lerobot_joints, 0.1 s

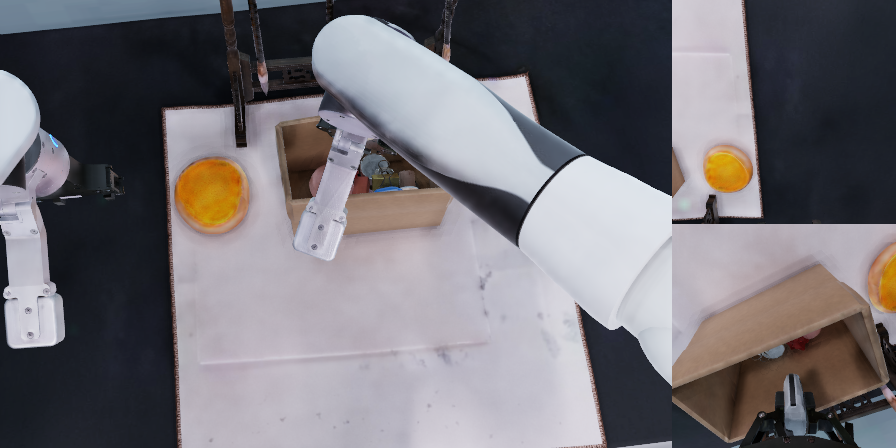R joints 99 -4 -123 -42 10 -21 62, 581 6 156, 25 0 -97, 36 93 9, 19. L joints -107 50 113 -82 24 -50 -56, 513 297 198, 22 0 -97, -5 100 -1, 44. Camera 170 48 999, 35 -1 -94, -4 -100 0
{"right_j1.pos": 99.2, "right_j2.pos": -3.7, "right_j3.pos": -122.8, "right_j4.pos": -42.4, "right_j5.pos": 10.1, "right_j6.pos": -21.2, "right_j7.pos": 61.7, "right_grip.pos": 27, "left_j1.pos": -107.2, "left_j2.pos": 49.6, "left_j3.pos": 113.3, "left_j4.pos": -82.3, "left_j5.pos": 24.1, "left_j6.pos": -49.8, "left_j7.pos": -56.1, "left_grip.pos": 63}

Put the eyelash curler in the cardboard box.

{"right_j1.pos": 95.0, "right_j2.pos": -5.1, "right_j3.pos": -124.3, "right_j4.pos": -39.2, "right_j5.pos": 8.2, "right_j6.pos": -22.5, "right_j7.pos": 58.7, "right_grip.pos": 0, "left_j1.pos": -107.2, "left_j2.pos": 49.6, "left_j3.pos": 113.3, "left_j4.pos": -82.3, "left_j5.pos": 24.1, "left_j6.pos": -49.8, "left_j7.pos": -56.1, "left_grip.pos": 63}
